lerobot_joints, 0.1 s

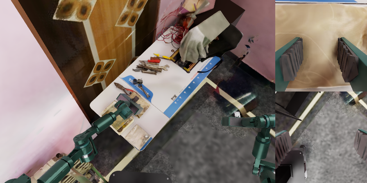R joints -76 61 114 -121 30 127 9, 443 -453 232, 26 0 -97, -1 -100 0, 80. L joints 30 104 -29 -13 -47 41 -6, 592 66 35, 36 -29 -88, -62 -79 1, 40. Camera 71 48 1430, 40 1 -92, 6 -100 2
{"right_j1.pos": -75.7, "right_j2.pos": 61.2, "right_j3.pos": 114.5, "right_j4.pos": -120.6, "right_j5.pos": 30.3, "right_j6.pos": 127.3, "right_j7.pos": 8.6, "right_grip.pos": 100, "left_j1.pos": 30.1, "left_j2.pos": 103.6, "left_j3.pos": -28.6, "left_j4.pos": -13.4, "left_j5.pos": -47.0, "left_j6.pos": 40.8, "left_j7.pos": -5.8, "left_grip.pos": 50}

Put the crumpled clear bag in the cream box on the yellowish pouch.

{"right_j1.pos": -75.7, "right_j2.pos": 61.2, "right_j3.pos": 114.5, "right_j4.pos": -120.6, "right_j5.pos": 30.3, "right_j6.pos": 127.3, "right_j7.pos": 8.6, "right_grip.pos": 100, "left_j1.pos": 30.4, "left_j2.pos": 102.4, "left_j3.pos": -28.5, "left_j4.pos": -16.7, "left_j5.pos": -45.9, "left_j6.pos": 42.6, "left_j7.pos": -7.6, "left_grip.pos": 0}
